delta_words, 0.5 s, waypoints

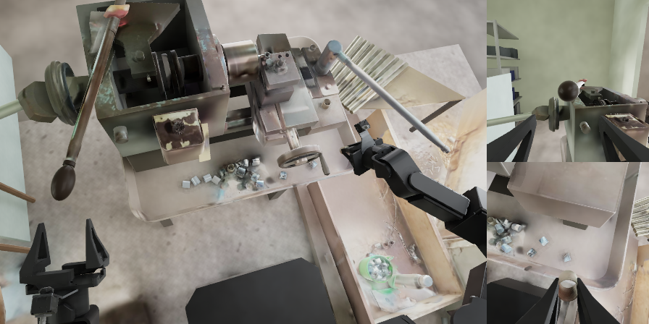R 414 876 334, -29 82 49, 86 -1 52, 18. L -212 589 68, -11 -26 96, 99 0 12, 68. Camera 1797, 12 94 31, 99 -13 0

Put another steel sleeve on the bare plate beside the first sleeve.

R left 31 up 52 away 75 tipnear 4 cw 4 tipright 2 close 4 L right 0 open 1
